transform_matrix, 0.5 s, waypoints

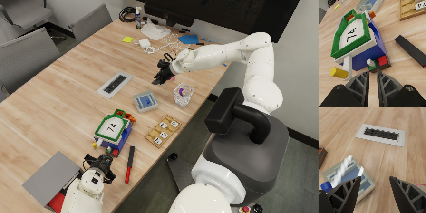R 514 -367 150, 67 22 -71, 31 -95 0, 43. L 441 137 111, 40 -65 -64, -87 -5 -50, 11. Camera 31 322 956, 34 -52 -78, -83 -56 1
right matrix: 0.679 0.309 0.666 0.514 0.221 -0.951 0.216 -0.367 0.700 0.001 -0.714 0.150; gripper: 0.043
left matrix: -0.292 -0.867 0.405 0.441 -0.756 -0.050 -0.652 0.137 0.586 -0.497 -0.641 0.111; gripper: 0.011

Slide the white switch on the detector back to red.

right matrix: 0.680 0.313 0.663 0.497 0.224 -0.950 0.219 -0.301 0.698 0.000 -0.716 0.151; gripper: 0.037
left matrix: -0.427 -0.802 0.418 0.437 -0.786 0.102 -0.609 0.131 0.446 -0.589 -0.674 0.108; gripper: 0.010
